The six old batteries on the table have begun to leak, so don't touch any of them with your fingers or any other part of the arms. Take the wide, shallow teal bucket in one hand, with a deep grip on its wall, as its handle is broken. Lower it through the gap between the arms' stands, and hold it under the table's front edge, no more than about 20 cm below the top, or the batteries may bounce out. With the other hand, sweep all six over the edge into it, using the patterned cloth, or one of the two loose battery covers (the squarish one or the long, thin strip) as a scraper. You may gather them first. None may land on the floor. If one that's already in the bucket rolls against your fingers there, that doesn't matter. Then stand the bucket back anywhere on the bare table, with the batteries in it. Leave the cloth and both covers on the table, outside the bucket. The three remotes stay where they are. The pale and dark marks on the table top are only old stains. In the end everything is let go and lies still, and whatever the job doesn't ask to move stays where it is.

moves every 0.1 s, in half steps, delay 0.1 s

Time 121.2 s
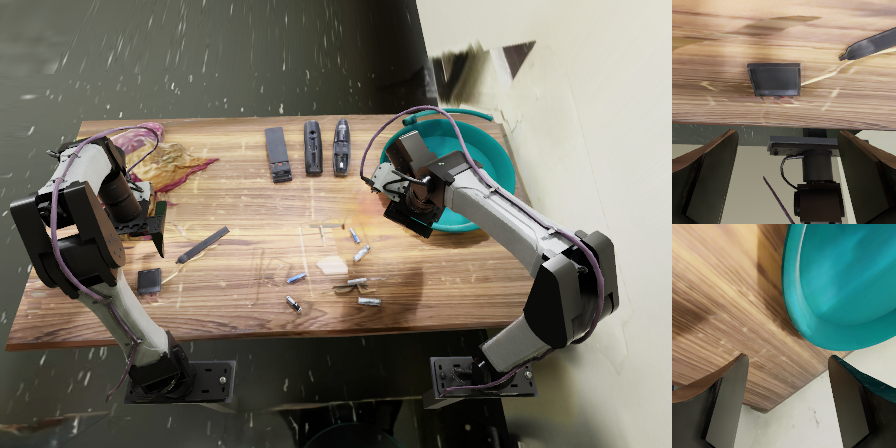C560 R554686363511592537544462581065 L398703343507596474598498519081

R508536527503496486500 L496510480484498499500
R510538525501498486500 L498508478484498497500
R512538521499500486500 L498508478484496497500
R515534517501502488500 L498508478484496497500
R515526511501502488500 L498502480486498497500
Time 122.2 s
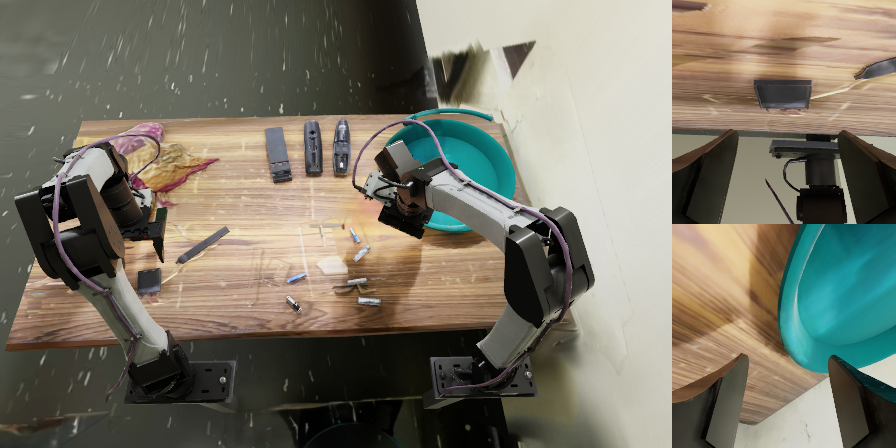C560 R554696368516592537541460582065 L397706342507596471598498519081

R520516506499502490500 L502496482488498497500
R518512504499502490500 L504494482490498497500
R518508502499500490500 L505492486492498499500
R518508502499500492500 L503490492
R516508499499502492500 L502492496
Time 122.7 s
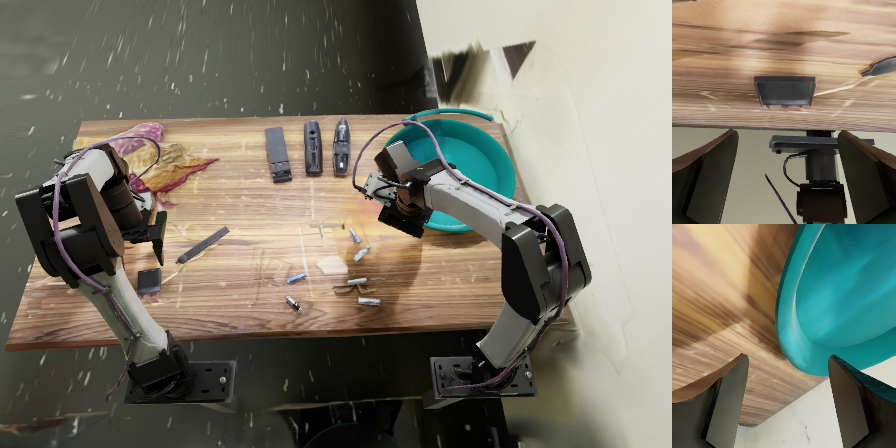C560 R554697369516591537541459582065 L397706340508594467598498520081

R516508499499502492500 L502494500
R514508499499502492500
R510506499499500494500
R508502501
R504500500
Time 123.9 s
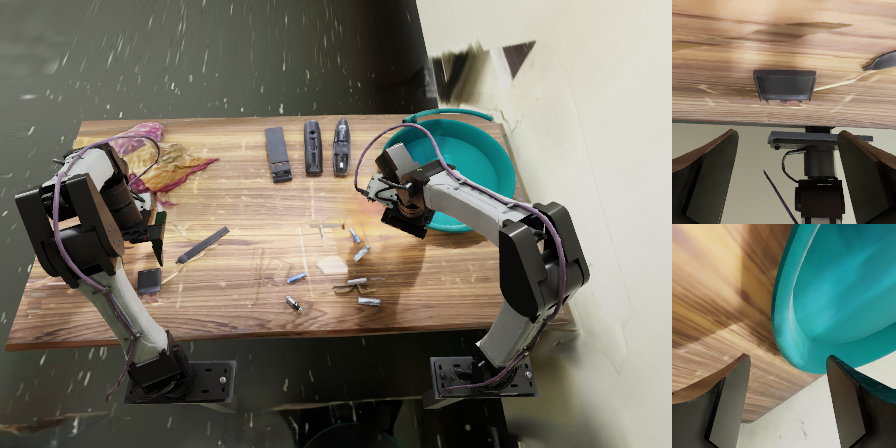C560 R556699369520591537540458582060 L397706340508594466598499521081

R508550521500500500493 L500546500
R504540518 L500548500
R500532520504500502493 L500552498
R498524522504500504494 L500550498
R500524520 L500548496
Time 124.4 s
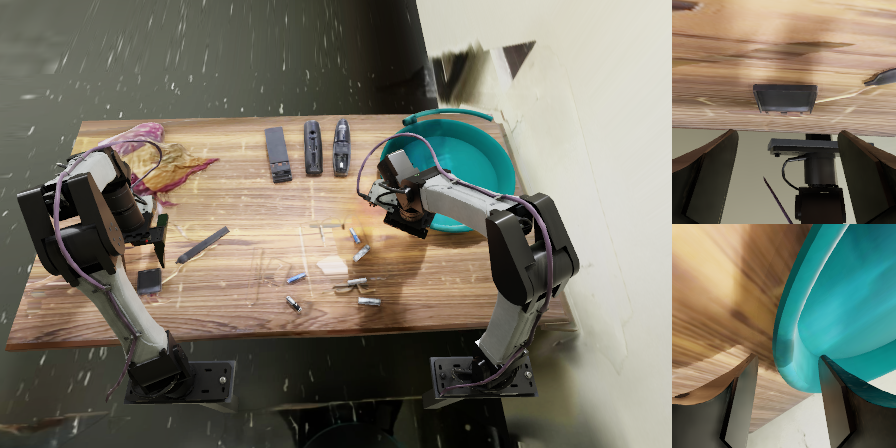C560 R559707372522591536540458582046 L397710340508594467598499521081

R501524516 L500544496
R499522512 L500540498
R495516508 L500534498
R495516508 L500534496
R495516508 L503534494
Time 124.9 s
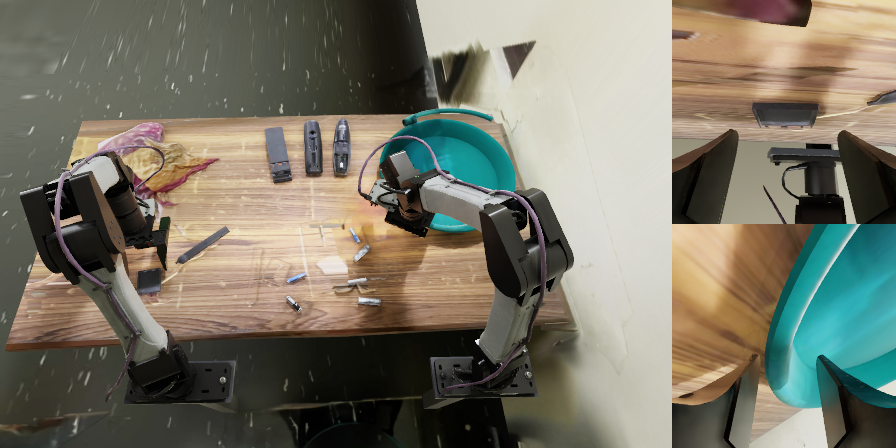C560 R560710374522591537540458581046 L396713340508594467598499521081

R497520508 L503536492
R497518506 L503534492
R496512504 L503530494
R494508501 L503526494
R494506501 L503524494
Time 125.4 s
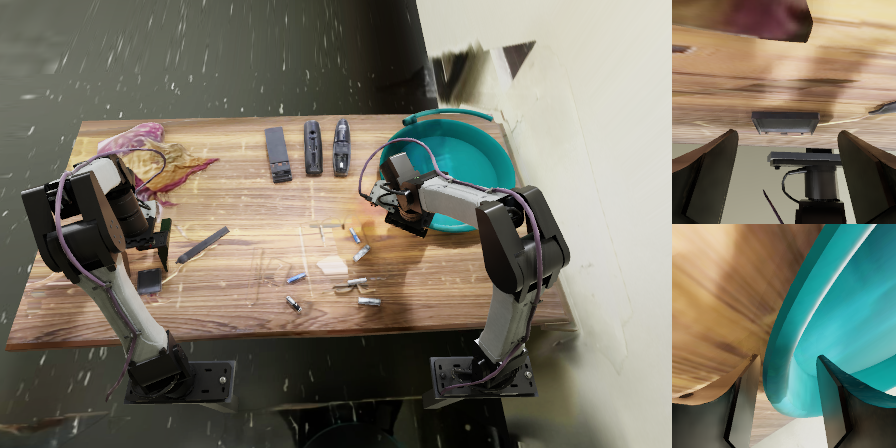C560 R560712375522590537540457581046 L396715340508594467598499521081

R494506499 L503524494
R494506499 L503524492
R496506498 L501520494
R496504498 L500512498
R496504498 L498504502
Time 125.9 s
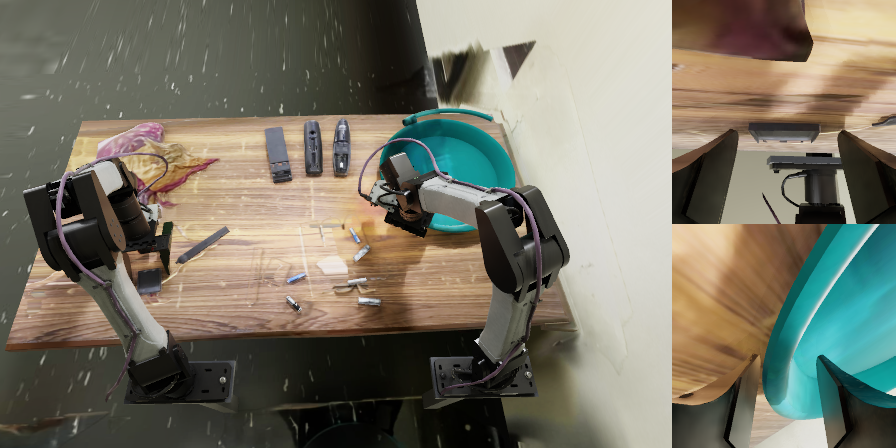C560 R560713375521591537540458581046 L397717339508594467598499521081

hold
hold
hold
hold
hold
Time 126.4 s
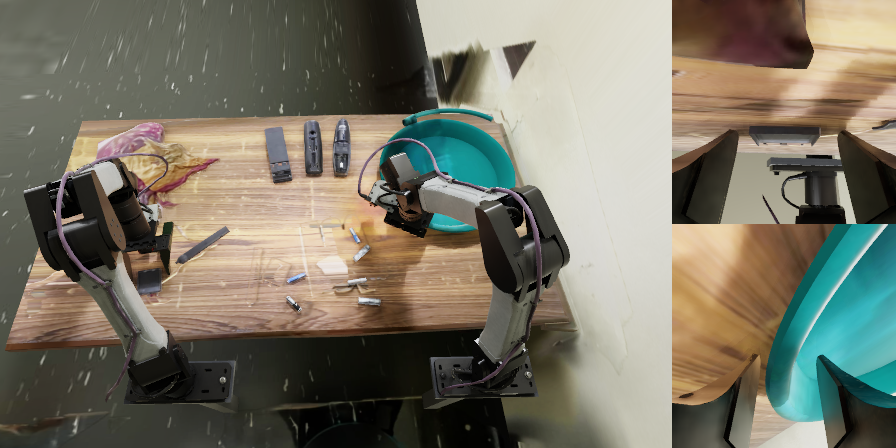C560 R559713375520591536540459582046 L397718340508594467598499521081

R500500500500500500460 L500500498500502498460
R500500500500500500460 L500500498500502498460
R500500500500500500472 L500500498500502498460
R500500496498500500479 L500500498500500500460
R500500496498500500479 L500500500500500500460
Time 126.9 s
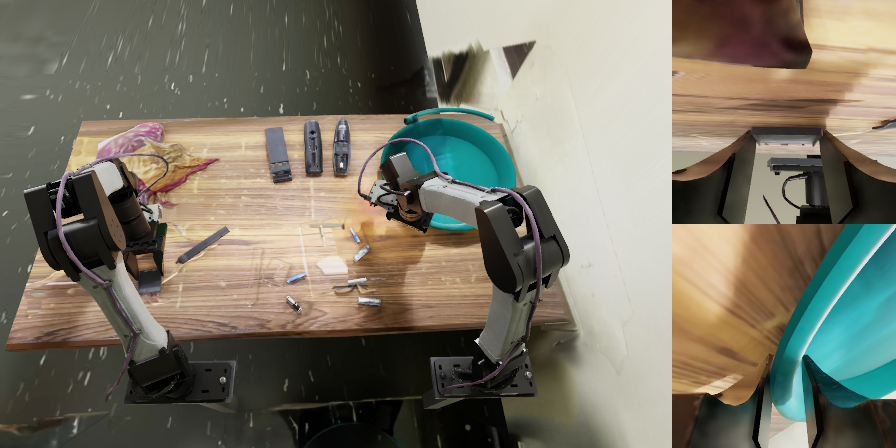C560 R559713376520591537540458581022 L397718339508594467598499521051

R500500496498500500479 L500500500500500500460
R500490496502500500490 L500486500502500500490
R500480498504500498490 L500474500506500501490
R500458498512500495490 L500450500514498503490
R500432498519500492490 L502426500522498506490
R497408492525498488490 L505414506535494509490
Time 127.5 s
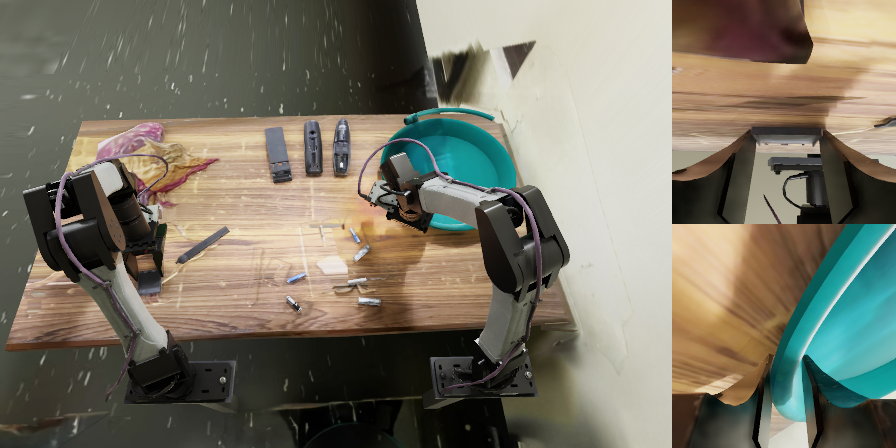C560 R560712375521590538539457581021 L397716338508594468598499521051

R491386491529496488490 L509412511547490512490
R489390485525496490482 L509428511545488510490
R491404485519496490483 L509448517540488507490
R495414490517498491484 L508462525536488505490
R501420494519500492484 L510472525532488503490
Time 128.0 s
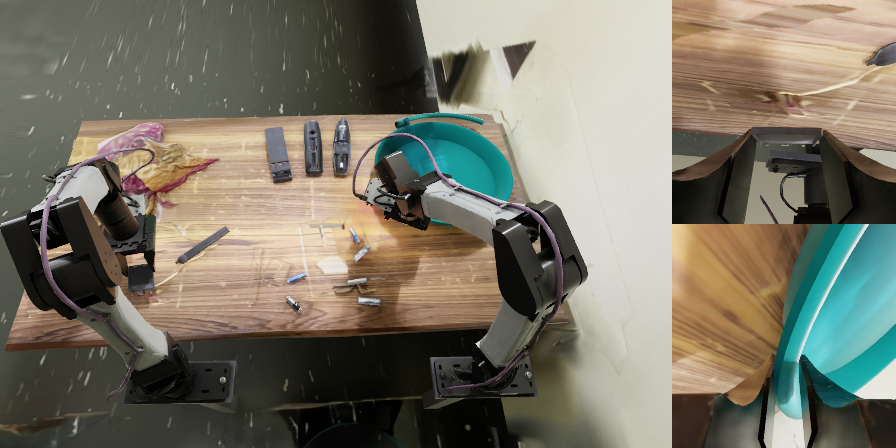C560 R557702372521587544534451580017 L397705337501599486597502523051

R500418500521502492490 L510472525530488503490
R499420506523502494490 L508470527528490500490
R495416508523500494490 L508466527530490503490
R493408507525500494490 L510462525534490503490
R493412509524500496490 L510466523530490503490
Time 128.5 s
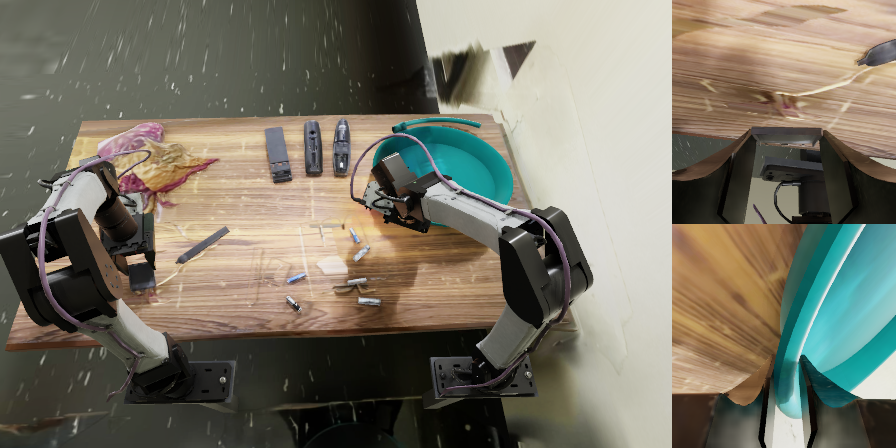C560 R556698369522587544531451582017 L398703337499600495597502526051

R495416516524502498490 L508468525526492502490
R498424520524504498490 L504476526520492500490
R500430520524504498490 L506482523518494498490
R500432520524504498490 L506482523516494497490
R500432520524504498490 L506482523516494499490
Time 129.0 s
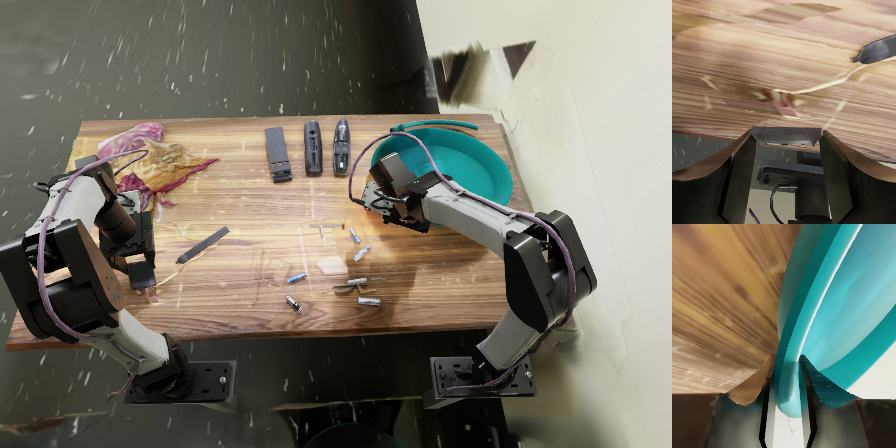C560 R555696368522586545530450581016 L398701338499600500596501528051

R500438520522504498490 L504482520514496499490
R501456516516504497490 L503484514512498501490
R503478510510502497490 L501490510508498501490
R505488510508504497490 L499496506
R505488510508504497490
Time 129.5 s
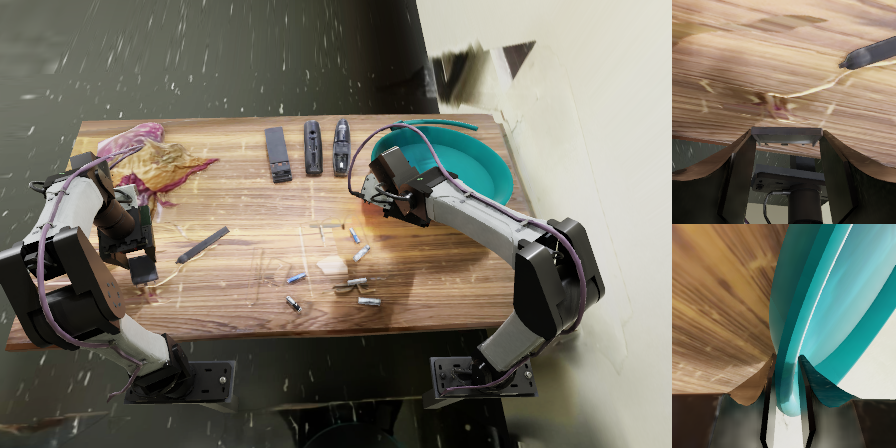C560 R555689369523584550530445578015 L399699340499600507595499530051

R503490510508502499490
R499492510506500501490
R497494508
R495496508
R495496508
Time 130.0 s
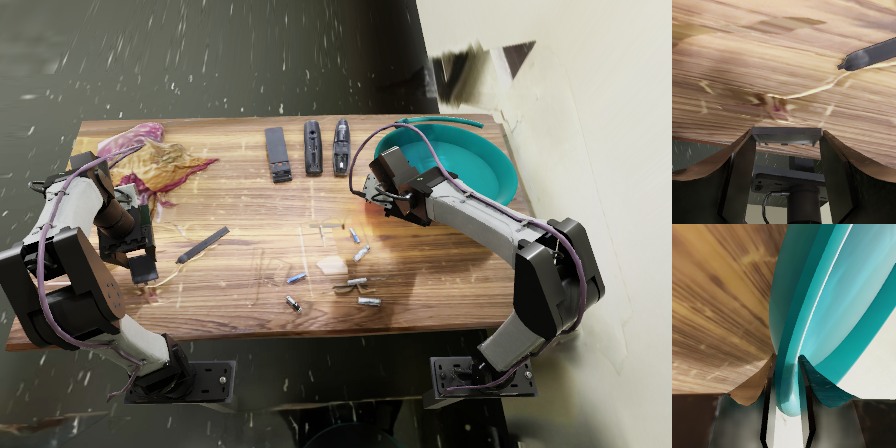C560 R556689370525582551530443577015 L399699341499600507595499530051

R495496508
R497498506
hold
hold
hold
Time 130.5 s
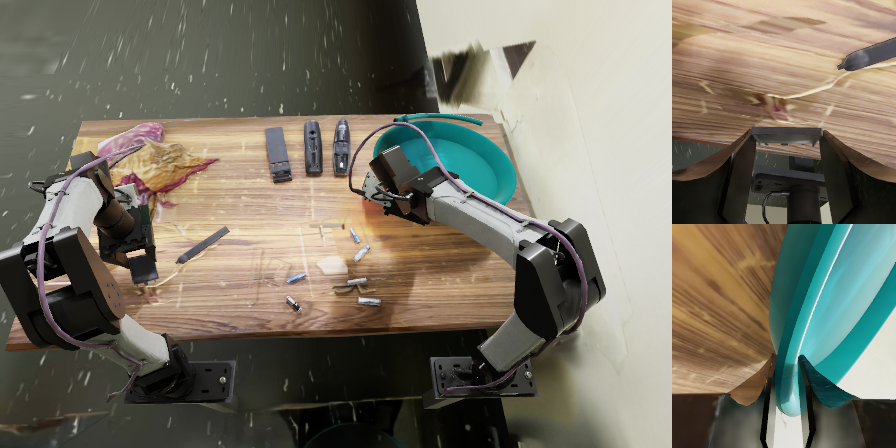C560 R555688370524582553531442576015 L399699341499600507595499530051

hold
hold
R494498475500496500490
R486494451500492500490
R481494422500488500490
R480504402496488498490
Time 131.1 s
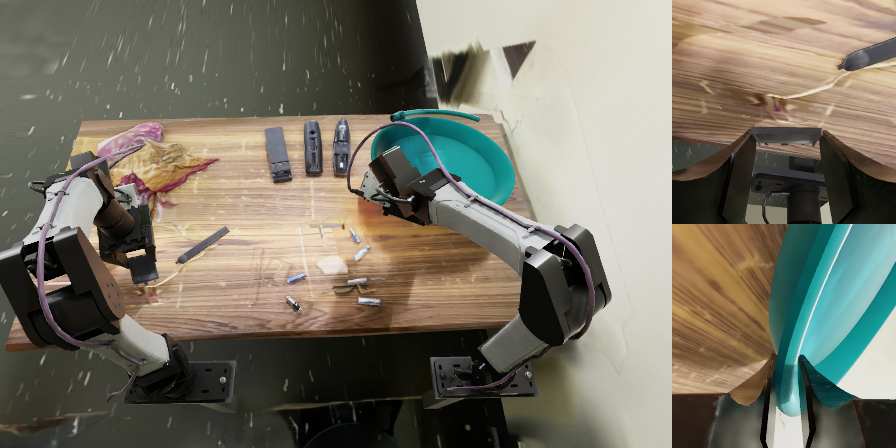C560 R552684367519580557528440575015 L399699341499600507595499530051

R487514395492490495490
R503524418489498491490
R509524416489500489490
R510524410489500487490
R505520394489498487490
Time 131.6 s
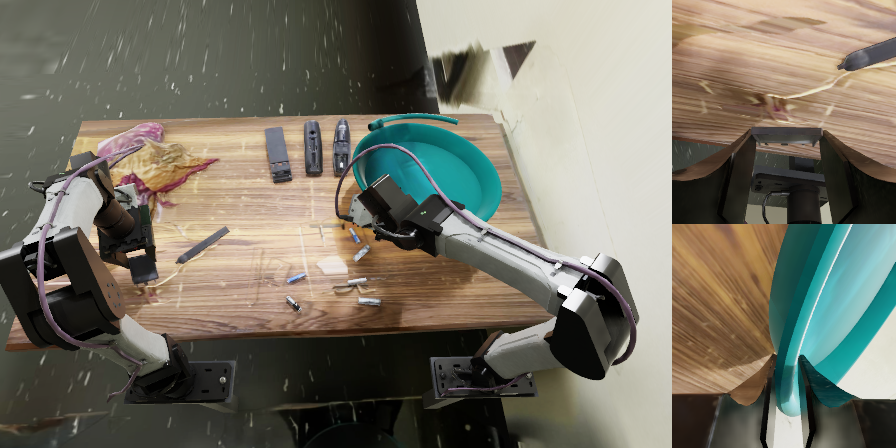C560 R546682355512579560524439576015 L399699341499600507595499530051

R510520410489498487490
R515520413491500487490
R522522410491502483490
R521520397492500481490
R523520416490502481490
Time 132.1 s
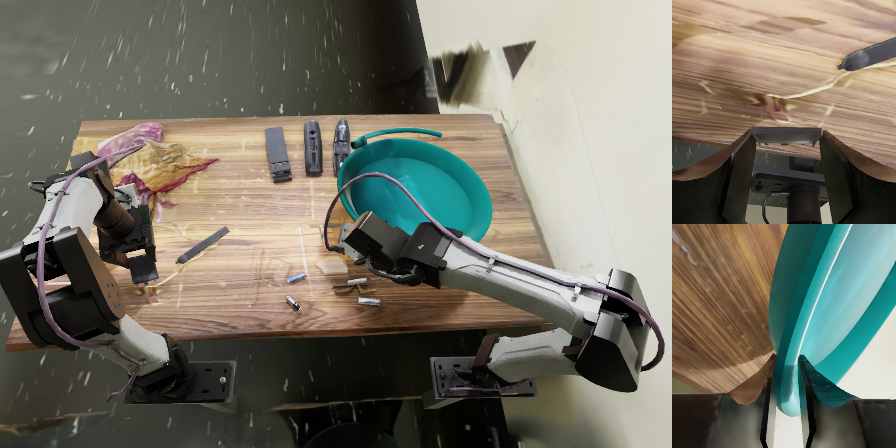C560 R539680337504580560518440578015 L399699341499600507595499530051

R529518418492502481490
R531514416494502479490
R528508404496498480490
R529508422496500480490
R532502428498502480490
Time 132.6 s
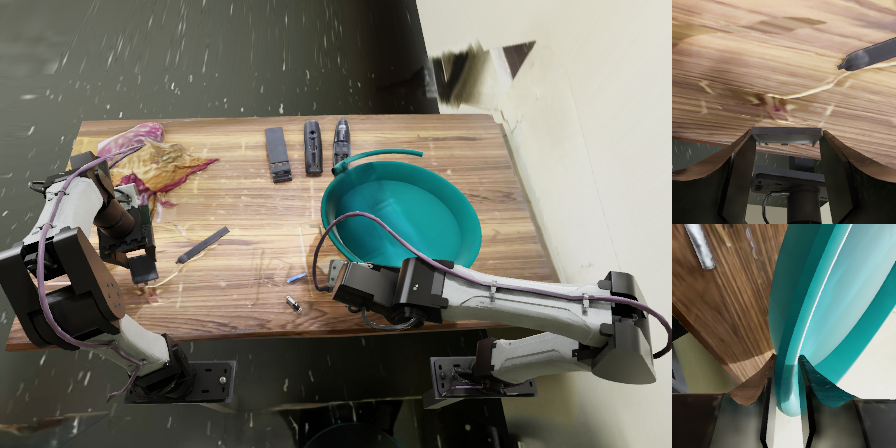C560 R534681321497581558512442581015 L399699341499600507595499530051

R530496428500502482490
R525490418502496480490
R526492436502498480490
R529490440504498478490
R533492439504498476490
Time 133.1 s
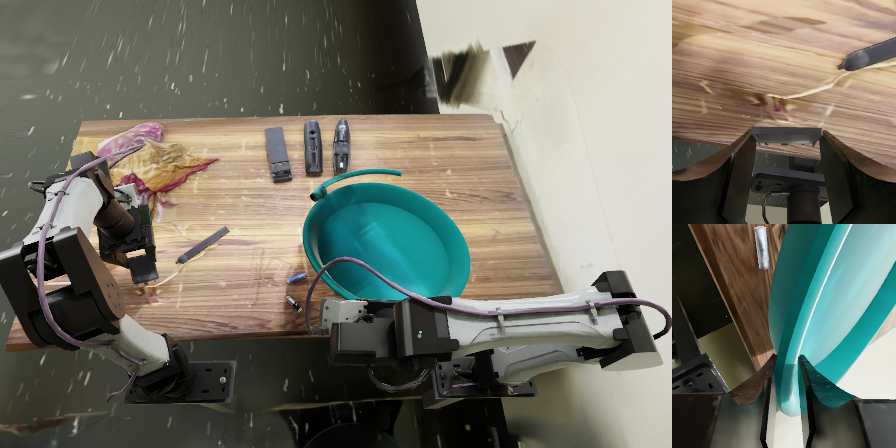C560 R530678306489582556510445583015 L399699341499600507595499530051

R530490426506492474490
R527488424508488475490
R526488428510488477490
R531488438512490475490
R531488442514490475490
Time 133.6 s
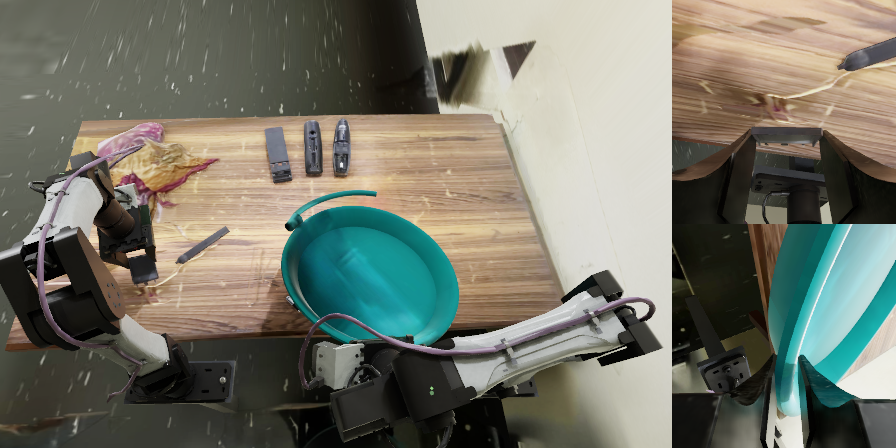C560 R525673287476582552501447585015 L399699341499600507595499530051

R529486444516488477490
R528486448518486477490
R527486448520484480490
R524488450522484480490
R522490452524484482490
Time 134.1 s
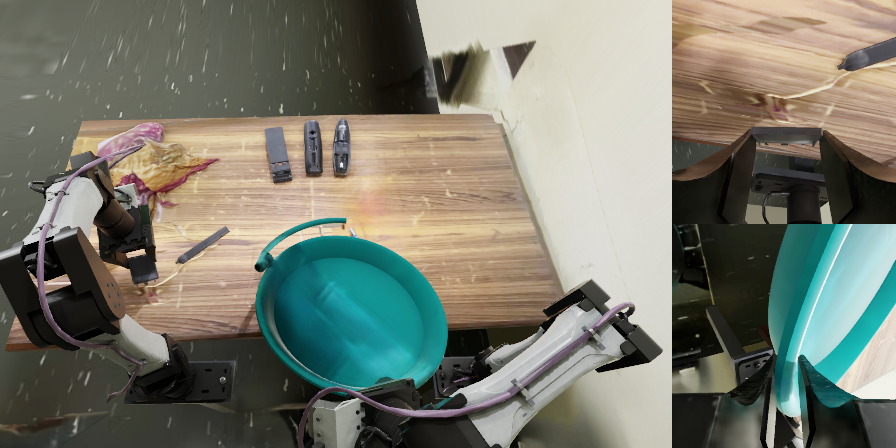C560 R522669269465582545491450586015 L399699341499600507595499530051

R526496480526490478490
R524500482526490480490
R522500476528490482490
R518500457527484484490
R517504469525486484490
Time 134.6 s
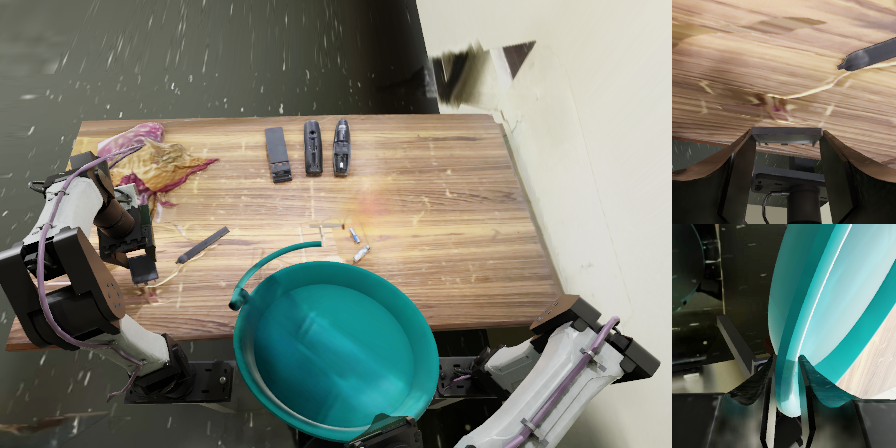C560 R519665255456581539484451585015 L399699341499600507595499530051

R516512471525490484490
R515518469525492484490
R510522453523490484490
R516524471526492482490
R520532474524498482490 L510500503502502500490
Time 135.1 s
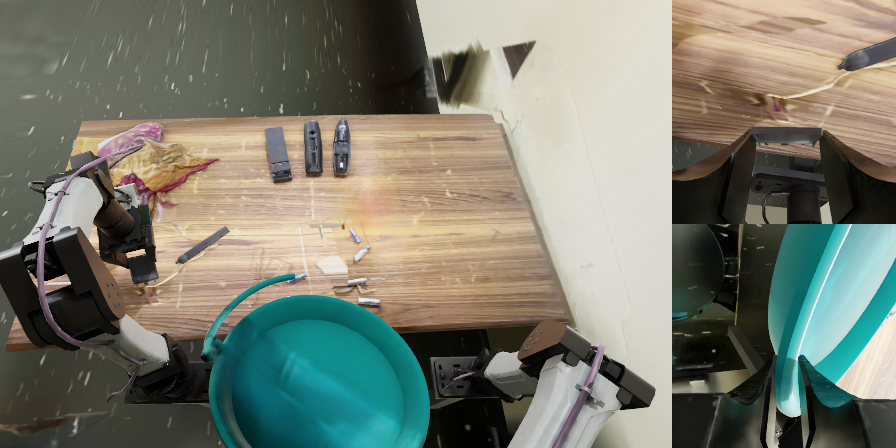C560 R517665240451581532477452584015 L399699341499600507595499530051

R521540470524502482490 L520498504506504501490
R522546458522502482490 L528498504508504501490
R526558452522502478490 L552496506514506501490
R532566457522506476490 L571492510520506502490
R533568463520510474490 L579484513526506502490
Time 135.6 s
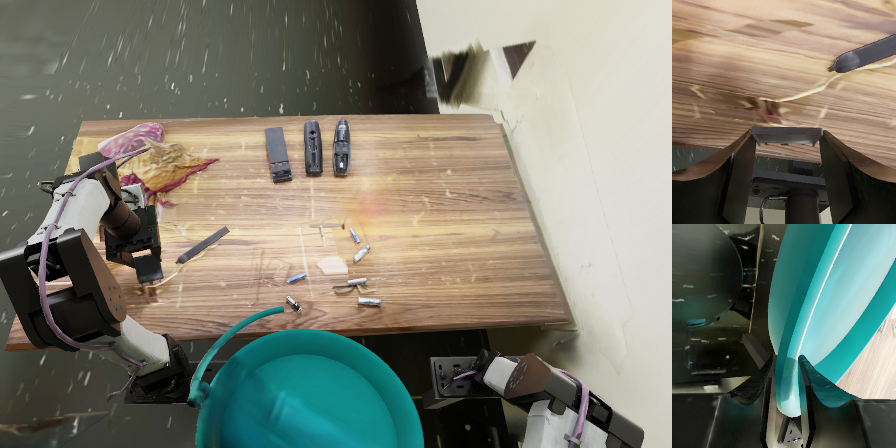C560 R514669226449581529477454586015 L404700341498599510597499526051

R539578467520512472490 L581482519530506503490
R545586472521514468490 L583486521532504503490
R546588476523514466490 L581490519532504501490
R548596484525518464490 L581490521532502501490
R549604492525520462490 L578488523534500501490
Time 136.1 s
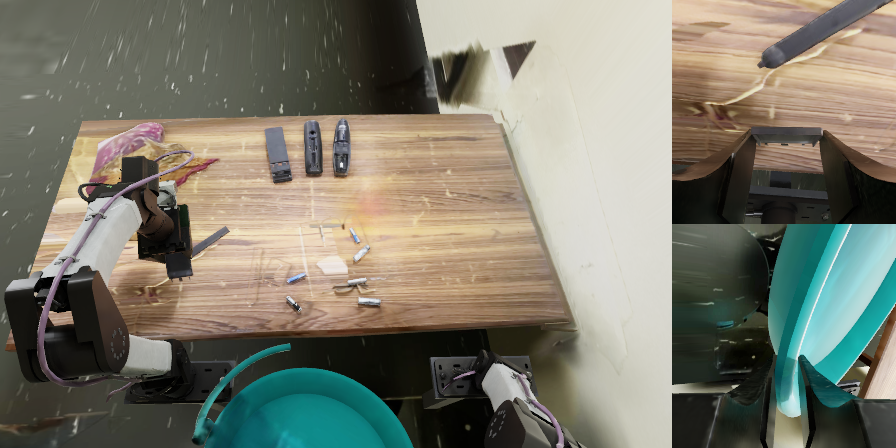C560 R513679211454585527480460590015 L421698344499597525598497517051

R552606502527520462490 L574486524532500503490
R551612518529520460490 L574486524534500503490
R550616528532520459490 L574486528534500503490
R547614534531520461490 L572486526534498503490
R538616547531520461490 L572484528536498501490
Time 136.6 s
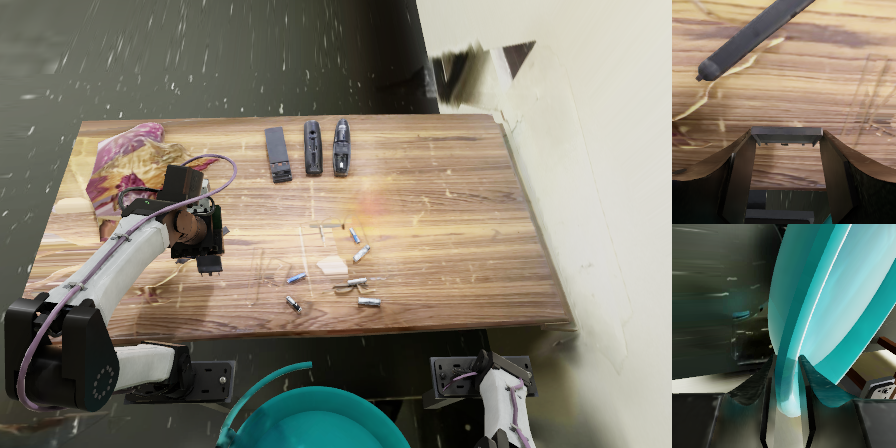C560 R514695205465588532484460590015 L438697346500592540600497509051

R533616563531520461490 L572484528538498501490
R528612577533520463490 L570482530538498501490
R530614595537518461490 L572480532538498499490
R537618606542516459490 L573478534540498499490
R543616608542512457490 L570480532538498499490
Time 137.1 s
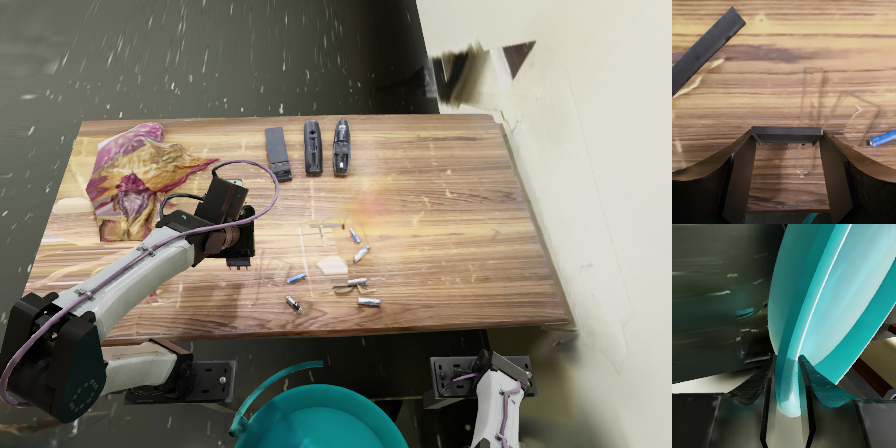C560 R510709209472589537490459591015 L453696349501584555600498501051

R543610612542510457490 L572484532536498499490
R542604618542508459490 L572488532536498499490
R544598620542504459490 L572490532534498499490
R545594626544502460490 L574486532536498499490
R545590632545498462490 L573484534536498499490
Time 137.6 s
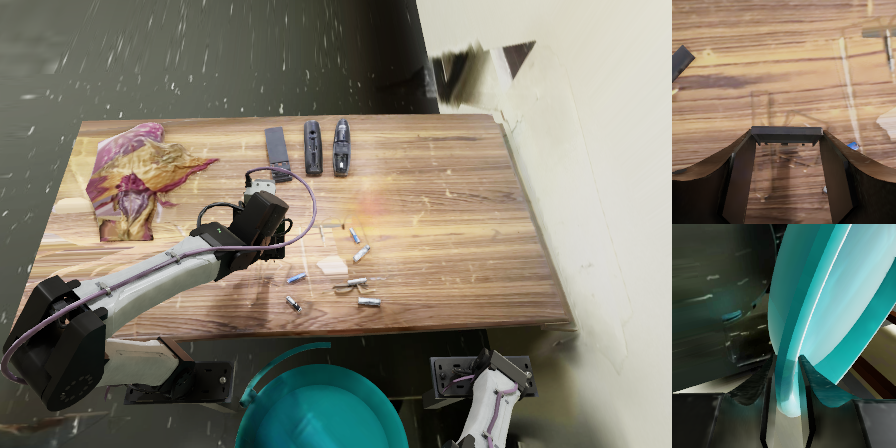C560 R506724219479588543493454589015 L469695352503574568600501494051

R550570615543498464490 L550482530530496497490
R550564615543496464490 L550474530529496494490
R552564623543494466490 L541470532529496492490
R552570639543490468490 L546472526527498492490
R559558629543492466490 L536472523521496492490
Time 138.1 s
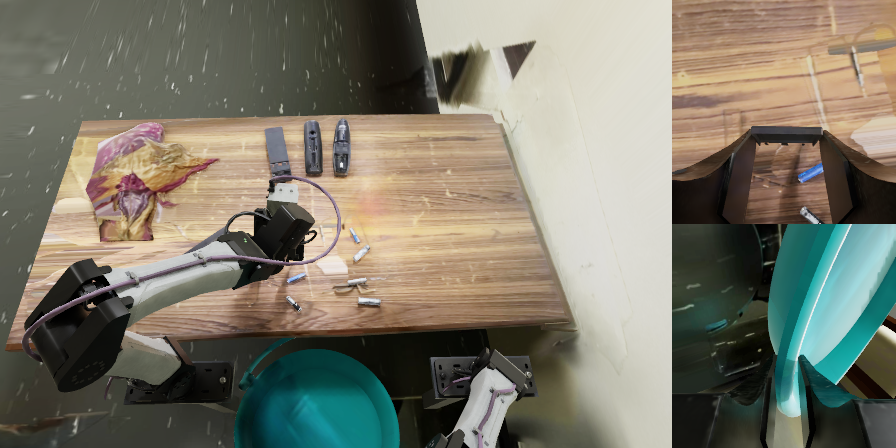C560 R503734229480585548491449586015 L477696354504566575600504492051

R554548623541492467490 L532470523521496492490
R548540621536484475490 L524488522517496491490
R552546639536476479490 L522506522515496491490
R556540647534474479490 L516520519513496493490
R541516636529472484490 L511528509510496495490
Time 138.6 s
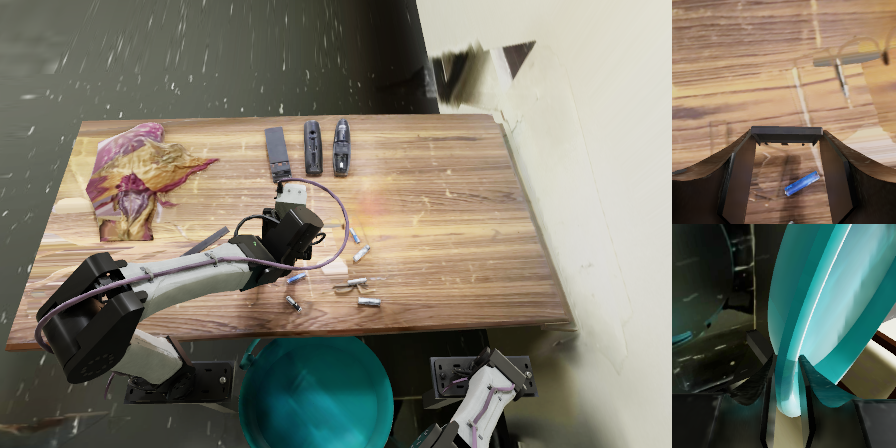C560 R507745246478581555482442579015 L480697357505562578600503492051

R521498610523472492490 L504530502508496495490
R516494592519474494490 L504524498510498495490
R523498582521476490490 L506516501511498493490
R531504579521480486490 L508512501511498493490
R540504572523486484490 L508506503508496495490
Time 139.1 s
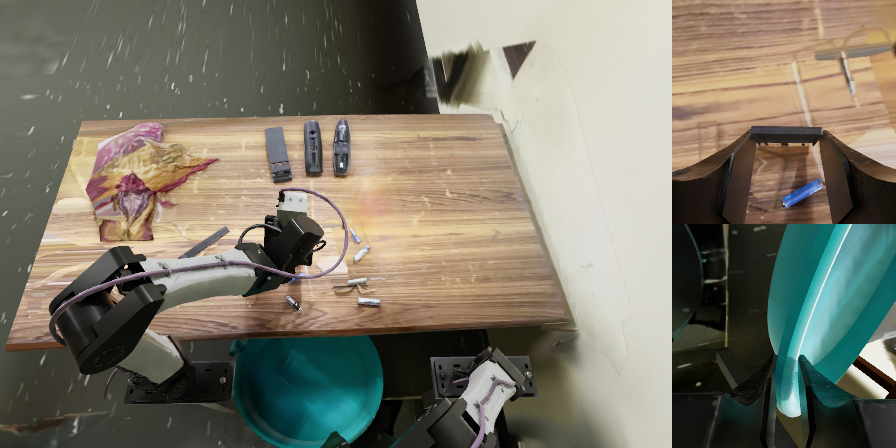C560 R503745257466579551476440576015 L480703356505561579600502492051

R542502570524490482490 L504508496506496497490
R543500566524492482490 L503510492504496496490
R542500568523494484490 L501514490
R544500570524494482490 L499516486
R546502570524494482490 L499518484
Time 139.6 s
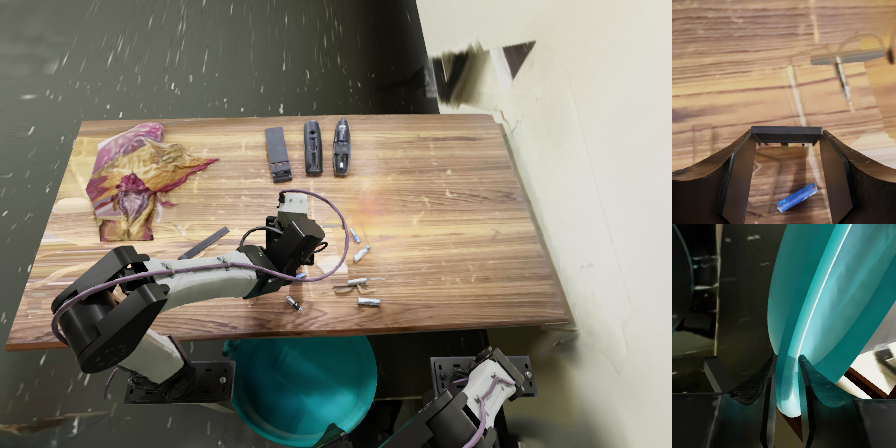C560 R502746260462578550473439575015 L481703356505559580600501493051

R546502568524494482490 L498520482
R547500562524496482490 L497520484
R548498554522498482490 L495520484
R548498550522498482490 L495520484
R550498550522498482490 L497520484
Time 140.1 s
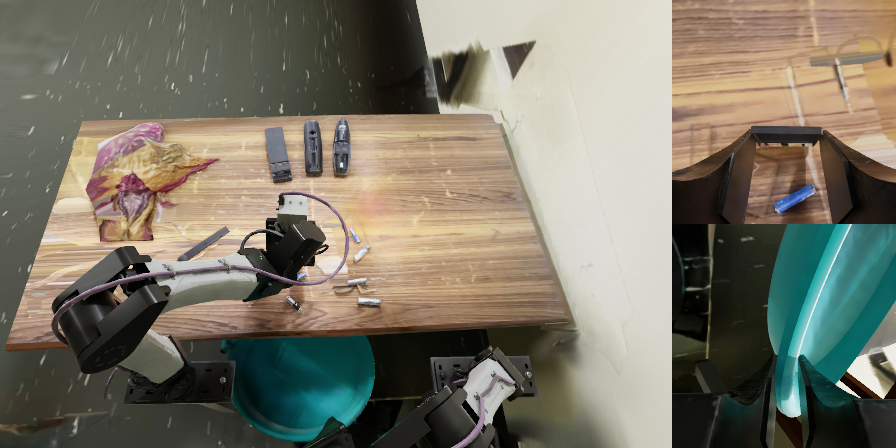C560 R502747263461577550472438574015 L481703356505558581600501494051

R552498551522500482490 L495520484
R552498553522500480490 L495520484
R546498546520500482490 L495520484
R537496535517500483490 L495520486496502504490
R528496524513500487490 L495520486494504503490
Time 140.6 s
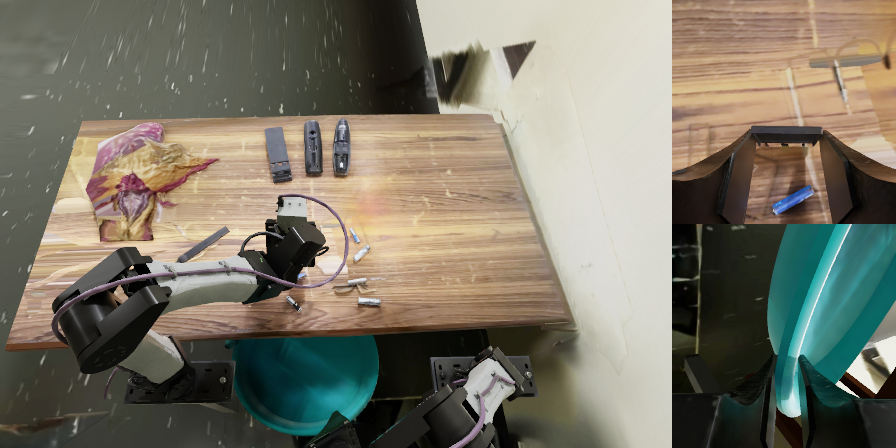C560 R506747267464576554469436570015 L481703356504556583600500495051

R521498516509500491490 L495520486494504503490
R515500509505500492490 L495520486492504503490
R510502505 L495520486492504503490
R506502503 L495520486492504505490
R504502500 L493518485494502505490
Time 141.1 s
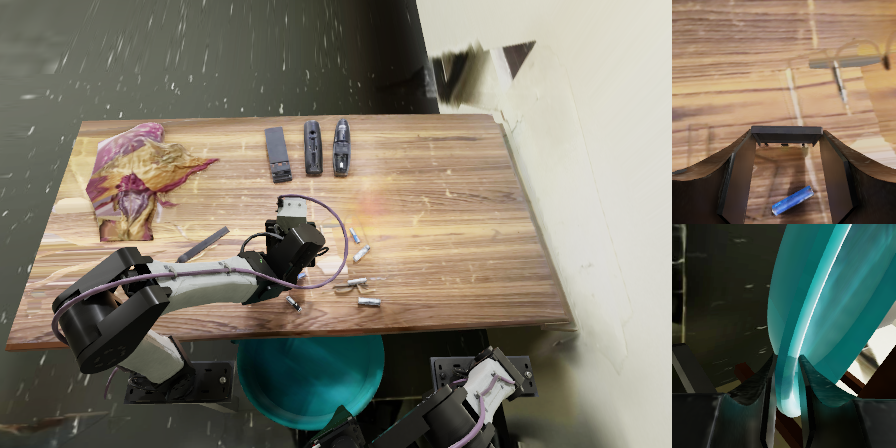C560 R508746269466575557466434567015 L481703356505556583600499495051

L493518485494502505490
L493518485494502505490
L495518488494502503490
L495516488494502503490
L495516488492504503490
L495516488492504503490
L495516488492504503490
L495516488492504503490
L495516488492504503490
L495516488492504503490
L495516488492504503490
L495516488492504503490
L484508471492498503490
L474500452492494503490
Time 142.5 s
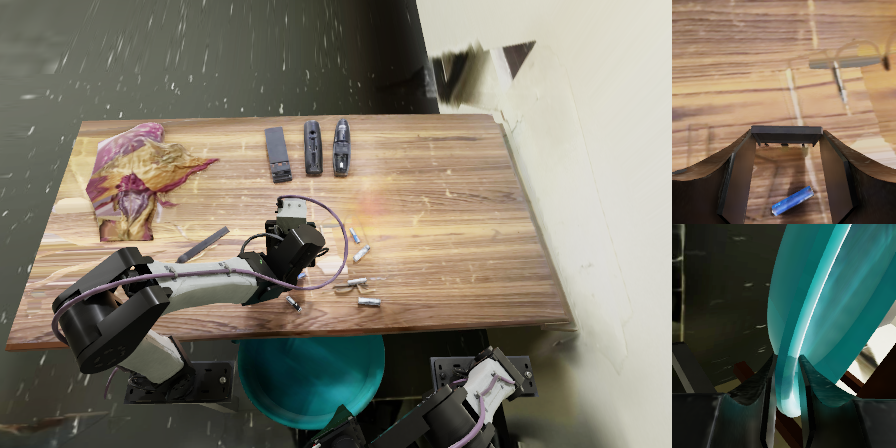C560 R508746269467575557466434567015 L481703356504555583600499496051

L466502429492492505490
L459502416493490507490
L459502416495486508490
L461502416497482510490
L462500423497478510490
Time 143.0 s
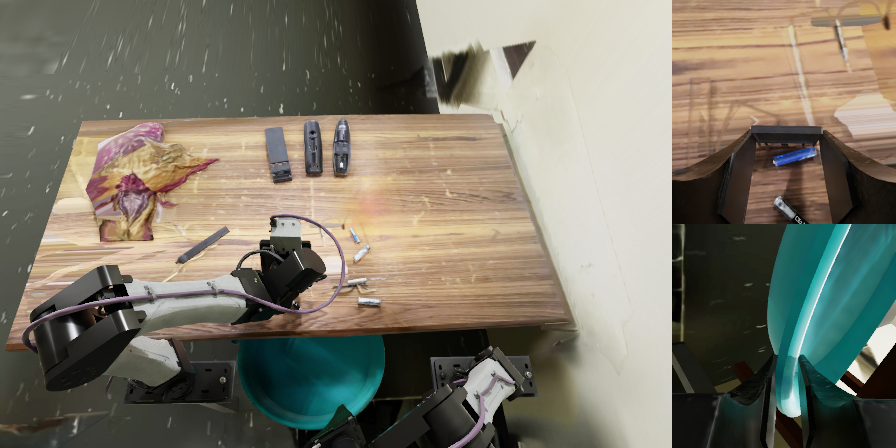C560 R508746269467575557466434567015 L480703341504558582600496498051

L460500426499478510490
L462500432497478510490
L466500433495482512490
L470500433493484511490
L473500436495484512490
